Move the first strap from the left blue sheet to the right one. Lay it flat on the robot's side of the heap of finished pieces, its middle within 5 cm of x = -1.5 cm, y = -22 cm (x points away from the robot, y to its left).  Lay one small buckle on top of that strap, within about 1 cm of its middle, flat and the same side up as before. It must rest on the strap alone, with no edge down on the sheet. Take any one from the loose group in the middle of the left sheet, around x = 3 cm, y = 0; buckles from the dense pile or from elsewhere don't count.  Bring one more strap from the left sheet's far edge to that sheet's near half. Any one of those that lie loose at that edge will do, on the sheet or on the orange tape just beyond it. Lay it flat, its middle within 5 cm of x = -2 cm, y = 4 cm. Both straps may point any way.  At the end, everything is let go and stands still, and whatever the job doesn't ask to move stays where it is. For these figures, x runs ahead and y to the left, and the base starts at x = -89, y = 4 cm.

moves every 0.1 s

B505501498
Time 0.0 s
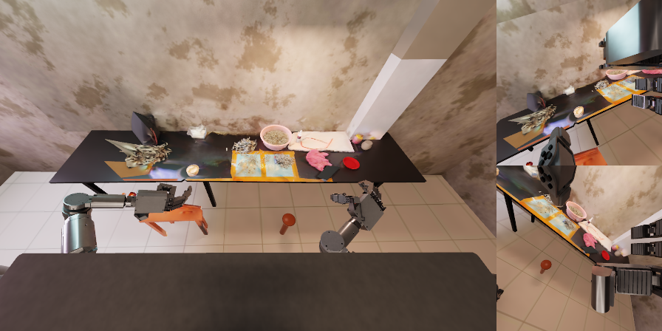C552 R611670339480569569402491481124e606633236 L404673347466547582593506535129e390629257 E500552

R498499502 L499502499 B510501500
R498499502 L499502499 B515502501
R498500503 B518503501
R498500503 B519503501
R498499502 B519503501
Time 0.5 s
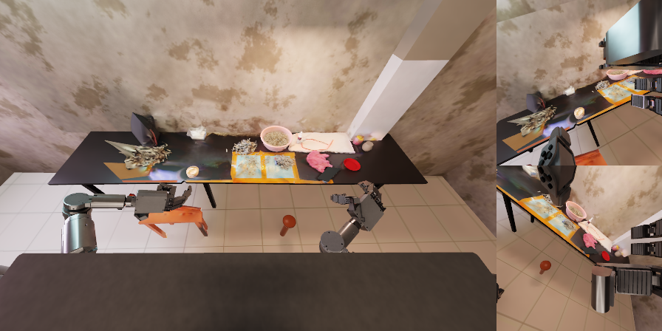C552 R611670339480569569402491481124e606633235 L404673347466547582593506535129e390629256 E500552

R498499502 B519503502
R498499503 B519504502
R499499503 B519504502
R499499502 B519504501
R498500502 B519504501
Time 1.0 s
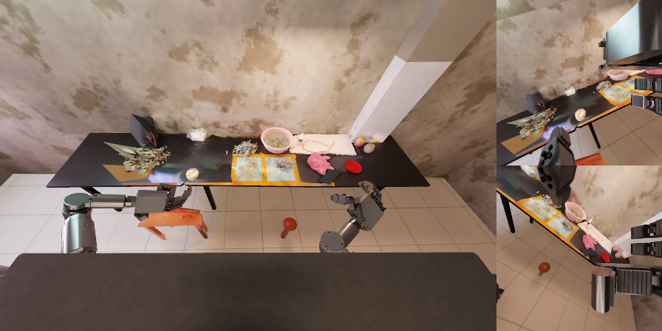C552 R611670339480569569402491481124e606633235 L404673347466547582593506535129e390629256 E500552

R498500502 B519503502
R498499502 B519503502
R498499503 B519503502
R498499503 B519504502
R498499502 B519504502
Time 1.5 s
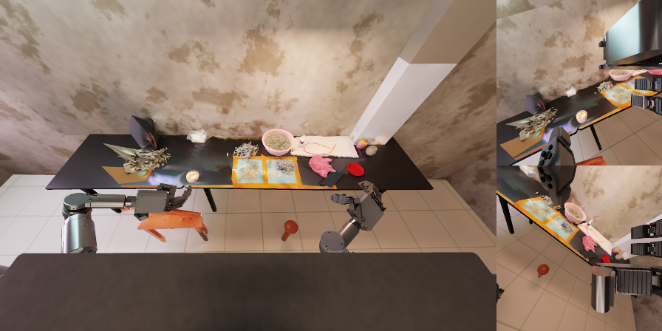C552 R611670339480569569402491481124e606633235 L404673347466547582593506535129e390629256 E500552

R498500502 B519504502
R498500503 B519504502
R498499503 B519503502
R498499502 B519503502
R498499502 B519503502
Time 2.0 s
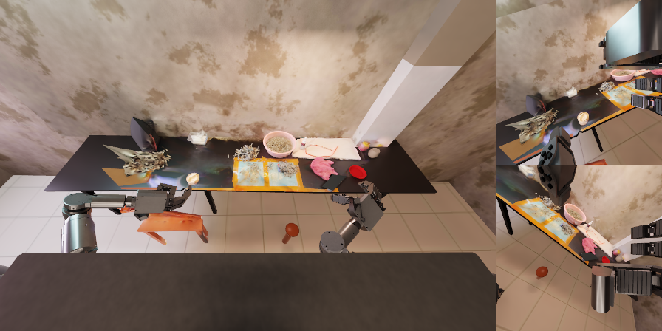C552 R611670339480569569402491481124e606633235 L404673347466547582593506535129e390629256 E500552

R498499502 B519504502
R498499503 B520504502
R498500503 B520504502
R498500502 B520504502
R498499502 B519503502
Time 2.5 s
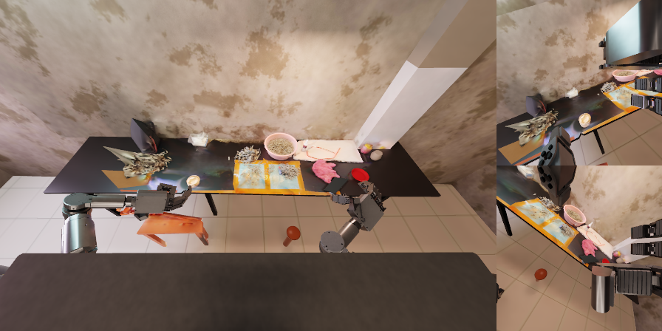C552 R611670339480569569402491481124e606633235 L404673347466547582593506535129e390629256 E500552

R499499502 B519503502
R499499503 B519503502
R498499503 B519504502
R498499502 B519504502
R498499502 B519504502
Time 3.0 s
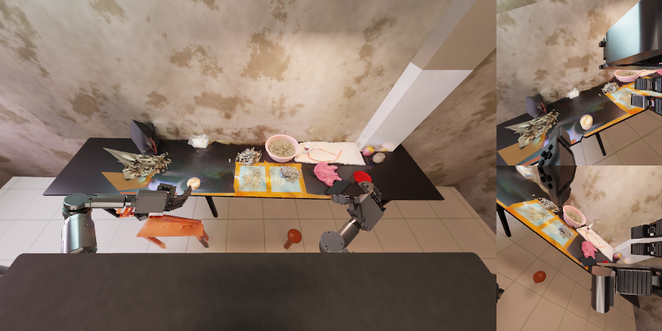C552 R611670339480569569402491481124e606633235 L404673347466547582593506535129e390629256 E500552

R498500502 B519504502
R498500503 B519503502
R498499503 B519503502
R498499502 B519503502
R498499502 B519504502
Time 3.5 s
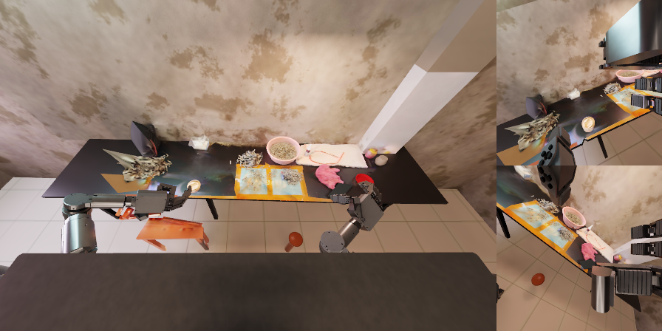C552 R611670339480569569402490481124e606633235 L404673347466547582593506535129e390629256 E500552

R498499503 B519504502
R498499503 B519504502
R498500502 B519504502
R498500502 B519503502
R498499502 B519503502
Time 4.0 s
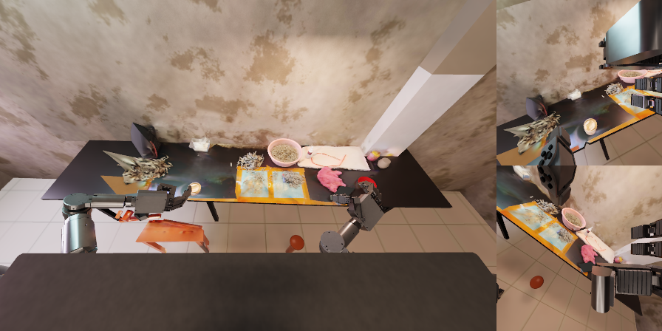C552 R611670339480569569402490481124e606633235 L404673347466547582593506535129e390629256 E500552

R498499503 B519503502
R498500503 B519504502
R499499502 B519504502
R498499502 B519504502
R498499502 B519504501
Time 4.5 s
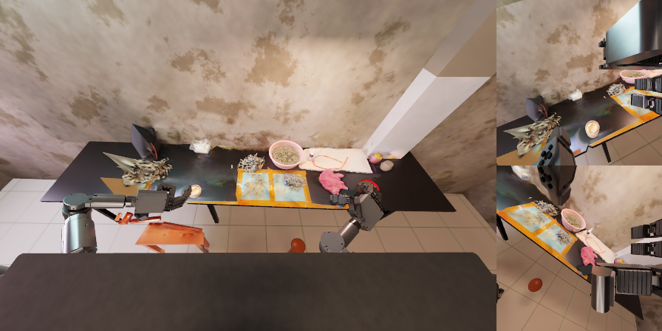C552 R611670339480569569402491481124e606633235 L404673347466547582593506535129e390629256 E500552

R498499503 B520503502
R498500503 B520503502
R498500502 B520503502
R498499502 B519504502
R499499503 B519504502
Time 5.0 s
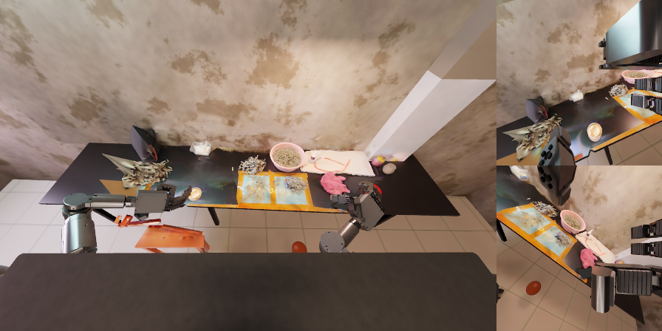C552 R611670339480569569402490481124e606633235 L404673347466547582593506535129e390629256 E500552

R498499503 B519504502
R498499502 B519503502
R498499502 B519503502
R498499503 B519503502
R498500503 B519504502
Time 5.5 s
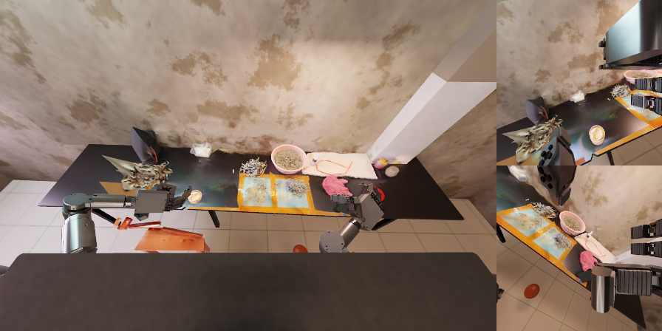C552 R611670339480569569402491482124e606633235 L404673347466547582593506535129e390629256 E500552

R498500502 B519504502
R498499502 B519504502
R498499502 B519504502
R498499503 B519503502
R499499503 B519503502
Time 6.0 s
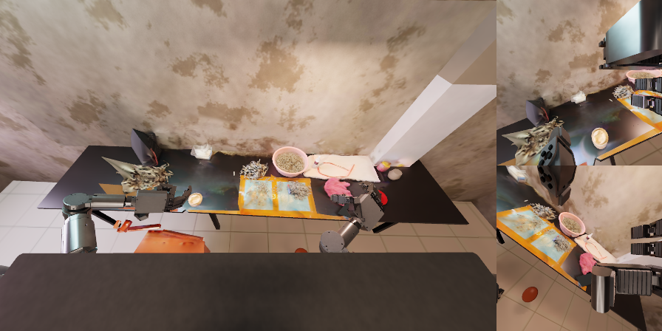C552 R611670339480569569402491482124e606633235 L404673347466547582593506535129e390629256 E500552

R498499502 B519503502
R498499502 B519504502
R498499503 B519504502
R498500503 B519504501
R498500502 B519504502
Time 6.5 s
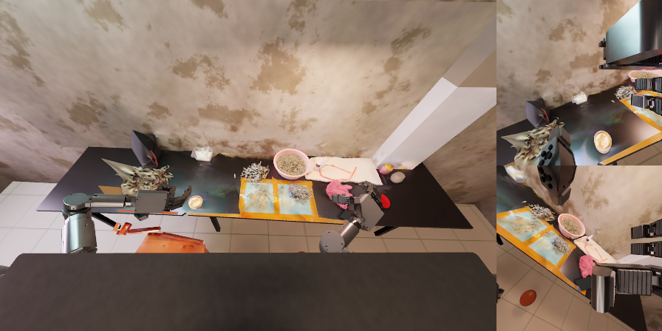C552 R611670339480569569402491482124e606633235 L404673347466547582593506535129e390629256 E500552

R498499502 B520503502
R498499502 B520503502
R498499503 B520503502
R498499503 B519503502
R498499502 B519504502
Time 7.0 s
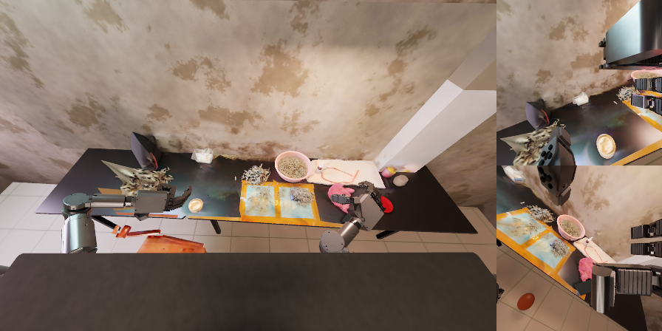C552 R611670339480569569402491482124e606633235 L404673347466547582593506535129e390629256 E500552

R498500502 B519504502
R498500502 B519504502
R499499503 B519504502
R499499503 B519503502
R498499502 B519503502
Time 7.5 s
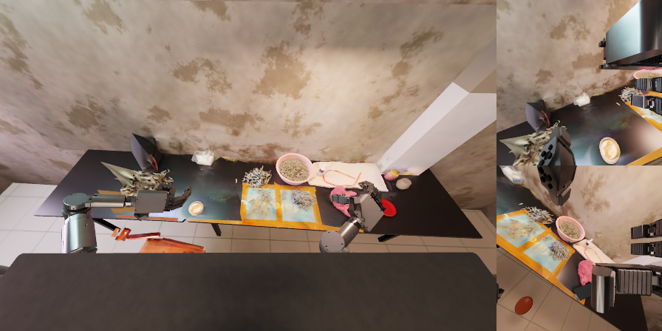C552 R611670339480569569402491482124e606633235 L404673347466547582593506535129e390629256 E500552

R498500502 B519503502
R498500503 B519504502
R498499503 B519504502
R498499502 B519504502
R498499502 B519504502
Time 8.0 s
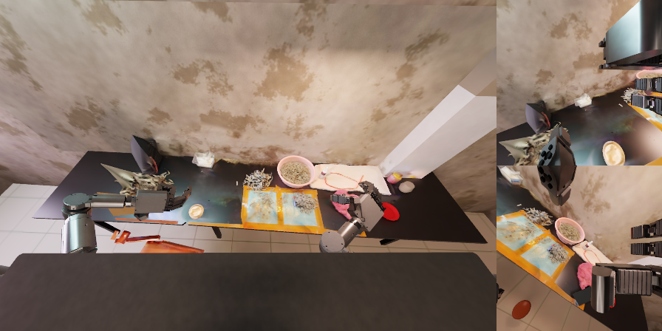C552 R611670339480569569402491482124e606633235 L404673347466547582593506535129e390629256 E500552

R498499502 B519503502
R498499503 B519503502
R498499503 B519503502
R498500502 B520504502
R498500502 B520504502
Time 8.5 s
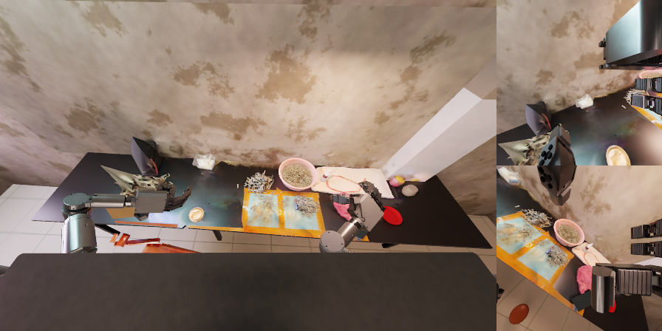C552 R611670339480569569402491482124e606633235 L404673347466547582593506535129e390629256 E500552

R498499503 B520504502
R498499502 B519504502
R498499502 B519503502
R498499503 B519503502
R499500503 B519503502
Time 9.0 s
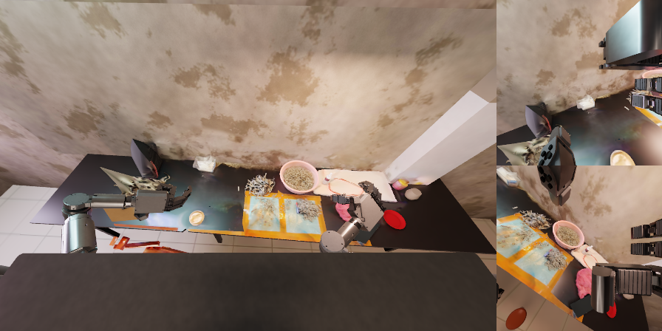C552 R611670339480569569402491482124e606633235 L404673347466547582593506535129e390629256 E500552

R499500502 B519503502
B519504502
R498499501 B519504502
R498499502 B519504501
R499500502 B514503501
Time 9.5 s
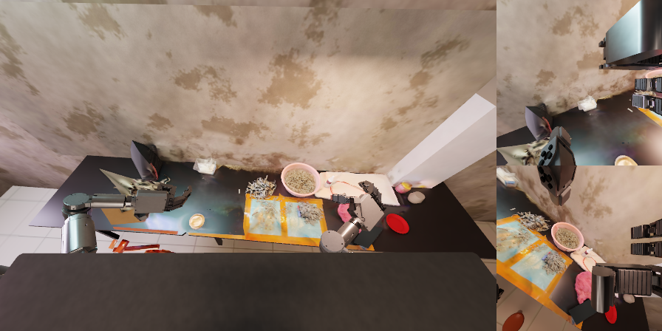C552 R611670339480569569402491482124e606633235 L404673347466547582593506535129e390629256 E500552

B510502501
B505501501
hold
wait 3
B505499501
B509497501
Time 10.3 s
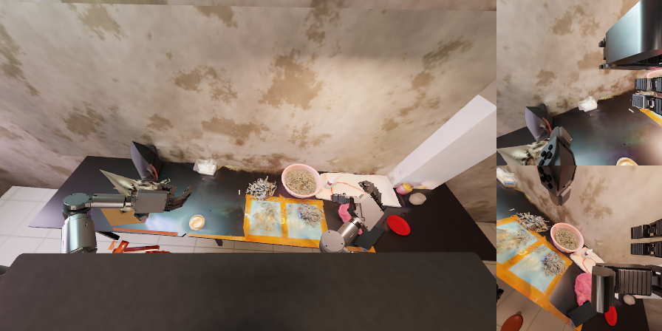C552 R611670339480569569402491481124e606633236 L404673347466547582593506535129e390629256 E500552

B513495502
B515493502
B516492503
B512494502
B508496501
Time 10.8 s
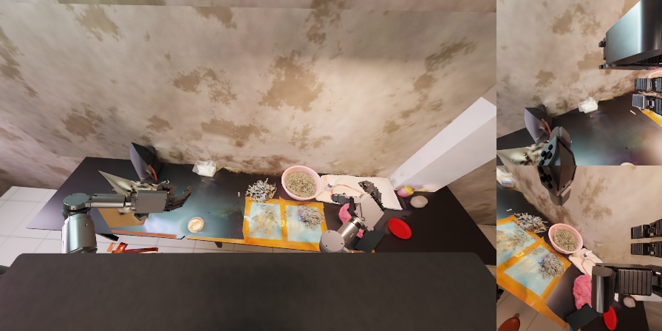C552 R611670339480569569402491481124e606633235 L404673347466547582593506535129e389629256 E500552

hold
hold
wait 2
R500507500e500507500 L500507500e500507500
R500514500e500514500 L500514500e500514500
R500518500e500518500 L500518500e500518500
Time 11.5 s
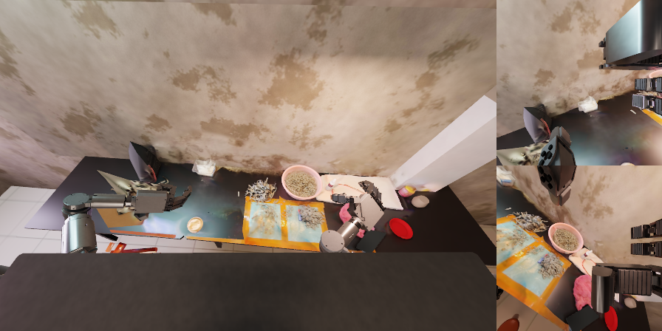C552 R611670339480569569402491481124e606633236 L404673347466547582593506535129e390629256 E500552

R500518500e500518500 L500518500e500518500
R500517500e500518500 L500517500e500518500
R500517500e500517500 L500517500e500517500
R500518500e500517500 L500518500e500517500
R500518500e500518500 L500518500e500518500
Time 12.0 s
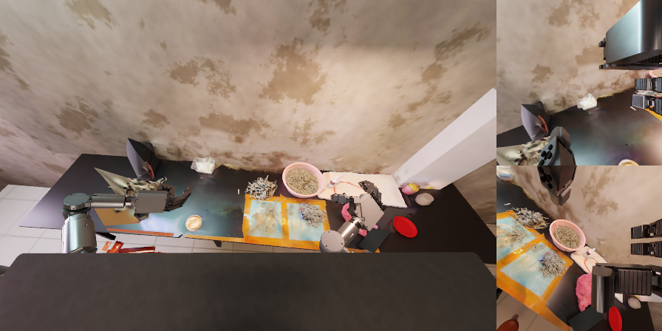C552 R611670339480569569402491481124e606633236 L404673347466547582593506535129e390629256 E500552

R500518500e500518500 L500518500e500518500
R500517500e500518500 L500518500e500518500
R500517500e500517500 L500517500e500517500
R500518500e500517500 L500517500e500517500
R500518500e500518500 L500518500e500518500
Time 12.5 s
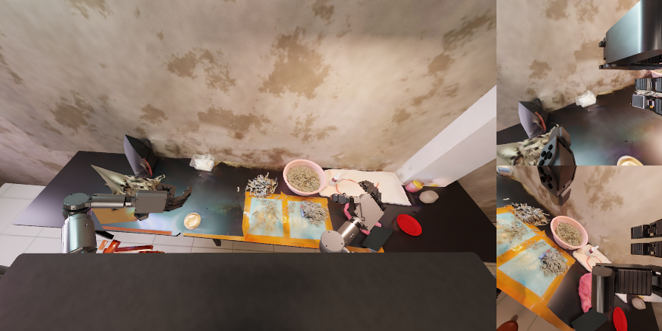C552 R611670339480569569402491481124e606633236 L404673347466547582593506535129e390629256 E500552

R500518500e500518500 L500518500e500518500
R500517500e500518500 L500518500e500518500
R500517499e500517499 L500518500e500517500
R500518500e500517500 L500517500e500517500
R500518500e500518500 L500517500e500518500
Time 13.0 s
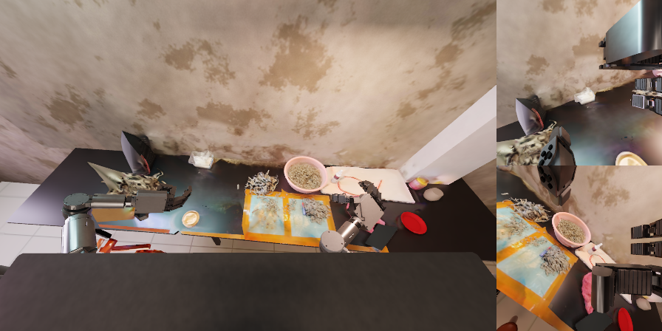C552 R611670339480569569402491481124e606633236 L404673347466547582593506535129e390629256 E500552

R500517500e500518500 L500518500e500518500
R500518500e500517500 L500518500e500518500
R500518500e500517500 L500518500e500518500
R500517500e500518500 L500517500e500518500
R500517500e500517500 L500517500e500518500
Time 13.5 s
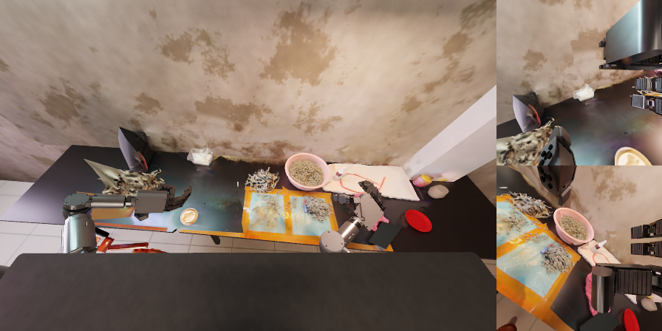C552 R611670339480569569402491481124e606633236 L404673347466547582593506535129e390629256 E500552

R500518500e500517500 L500518500e500517500
R501518500e500517500 L500518500e500518500
R501517500e500518500 L500517500e500518500
R500518500e500518500 L500517500e500518500
R500518500e500518500 L501518500e500518500
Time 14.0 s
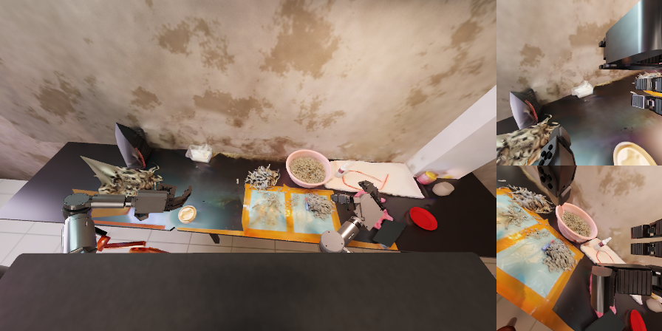C552 R610670339480569569402491481124e606633236 L404673347466547582593506535129e390629256 E500552

R500517500e500517500 L500518500e500517500
R500518500e500517500 L500518500e500517500
R500518500e500518500 L500518500e500518500
R500512500e500512500 L500511500e500512500
R500506500e500506500 L500505500e500506500
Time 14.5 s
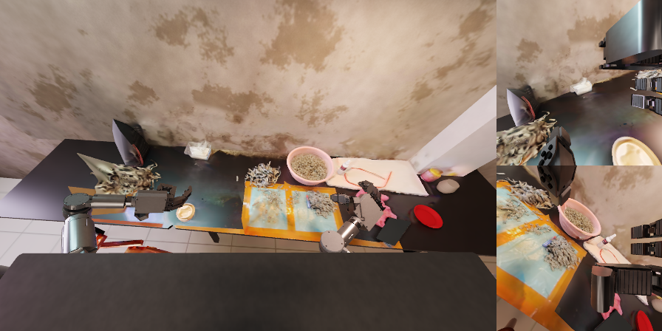C552 R610670339480569569402491481124e606633236 L404673347467547582594506535129e390629256 E500552

R500502499e500503500 L500503500e500503500
R500502500e501504499 L500503500e500504500
R500503500e500505499 L500503500e500505500
R500503500e501506499 L500503500e500506500
R500504500e501505500 L500504500e500505500
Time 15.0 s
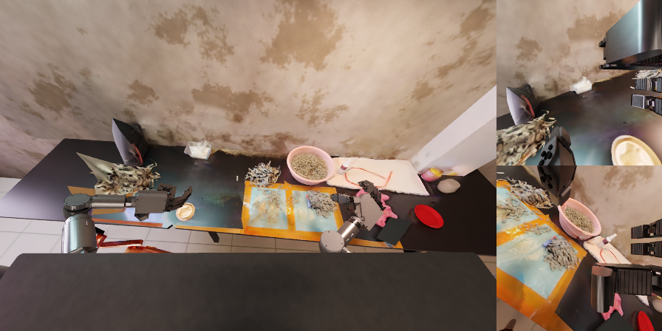C552 R610670339480569569402491481124e606633236 L404674347467547581593506535129e390629256 E500552

R500503500e500504500 L500502500e500504500
R500503499e500505499 L500503500e500505500
R500503500e501505499 L500503500e500506500
R499503500e500504500 L500503500e500504500
R500502500e500503500 L500503500e500503500
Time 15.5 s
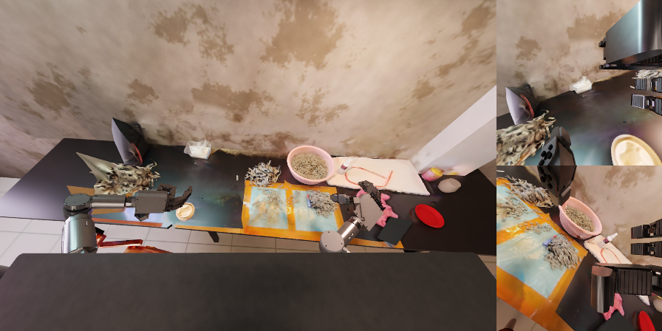C552 R610671339480569569402491481124e606633236 L404674347467547582594506535129e390629256 E500552

R500503500e500504499 L500503500e500504500
R500503500e501505499 L500502500e500505500
R500503500e501506499 L500503500e500506500
R500503500e500505499 L500504500e500505500
R500502500e501504500 L500502500e500504500
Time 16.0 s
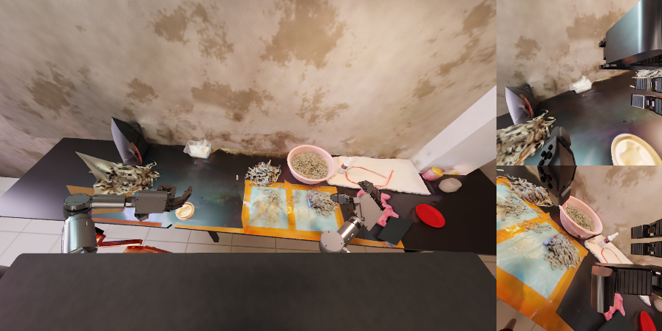C552 R610671339480569569402491481124e606633236 L404674347467547582594506535129e390629256 E500552

R500503500e501504499 L500502500e500504500
Re501505499 Le500505500
Re501504498 Le500504500
Re500502499 Le500502500
Re500500500 Le500500500
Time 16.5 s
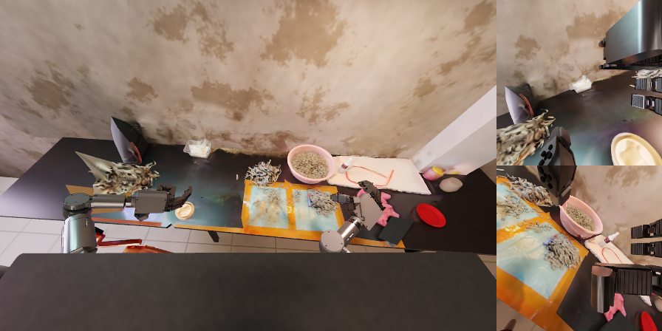C552 R610670339480569569402491481124e606633236 L404673347467547582594506535129e390629256 E500552

Re501500500 Le500500500
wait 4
R498502500499500500500 L499502503501501503500
R496504501497500500500 L499503506501501505500
R492508503494499501500 L497505512502503511500
R487512505492498502500 L495507518504505516500
R480515506489496502500 L490505527508506523500
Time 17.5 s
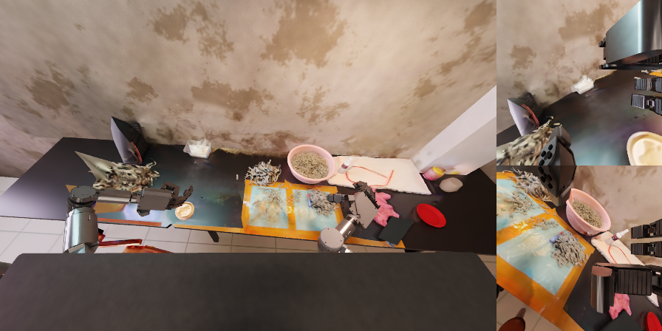C552 R606675340478577560403488480124e604633237 L403675353463536586593523530129e389627259 E500552

R473517507486495502500 L487502533511508528500
R467517507485493503500 L486494538514510532500
R463515507484492503500 L485488542517511535500
R460512506485490502500 L488478543520513535500
R458510506486489503500 L491470542521515535500
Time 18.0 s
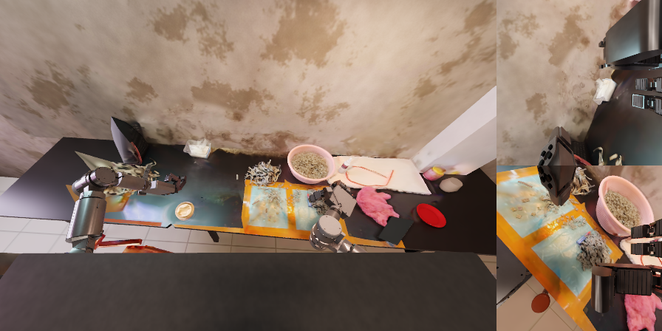C552 R587683343468590531407477470124e599633242 L396669374477485596569567527129e386624264 E500552

R457507504487488502500 L498463539523516534500
R455502503488486502500 L505457536524517532500
R454499502489485501500 L516454529524520531500
R453496502490484501500 L524452523525522531500
R453493501491483500500 L534455513525523529500
